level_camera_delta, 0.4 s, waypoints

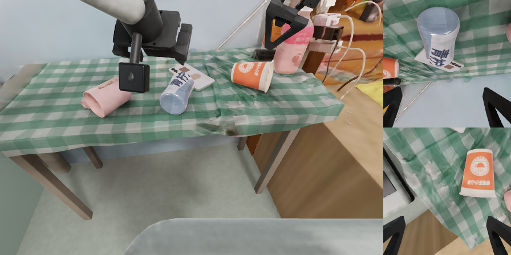R 170 141 405, -14 96 24, 44 -16 89, 89. L -64 181 375, 12 83 54, -98 1 20, 89. Base. Camera 345, 0 72 69, 100 0 0

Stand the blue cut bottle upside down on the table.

R500500500500500500500 L500500500 B518494493
